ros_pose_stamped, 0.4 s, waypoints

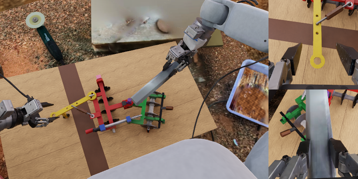R 399 -234 309, -23 59 -77, 93 36 -1, 28. L 426 219 263, 10 -63 -77, -99 -16 0, 56. Camera 101 9 1213, 30 -11 -95, -35 -94 0
right_pose: {position: {x: 0.3990, y: -0.2340, z: 0.3088}, orientation: {x: -0.536, y: -0.774, z: -0.188, w: 0.281}}
right_gripper: {position: 0.0280}
left_pose: {position: {x: 0.4256, y: 0.2190, z: 0.2631}, orientation: {x: 0.716, y: -0.609, z: 0.260, w: 0.222}}
left_gripper: {position: 0.0556}

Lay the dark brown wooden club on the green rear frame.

right_pose: {position: {x: 0.3587, y: -0.1873, z: 0.3020}, orientation: {x: -0.371, y: -0.863, z: -0.133, w: 0.316}}
right_gripper: {position: 0.0000}
left_pose: {position: {x: 0.4258, y: 0.2191, z: 0.2634}, orientation: {x: 0.715, y: -0.609, z: 0.261, w: 0.222}}
left_gripper: {position: 0.0564}
